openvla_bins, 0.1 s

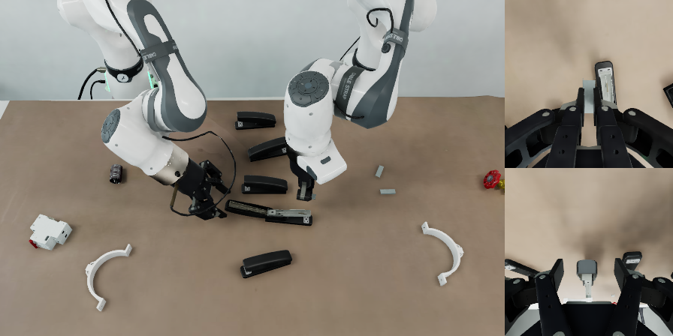R -68 88 976, 60 52 61, 11 -81 58, 66. L 131 61 938, 11 58 81, -25 80 -54, 12. Camera 891, 2 -58 -81

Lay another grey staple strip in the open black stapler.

128 128 128 128 128 128 193 125 132 132 127 126 125 1
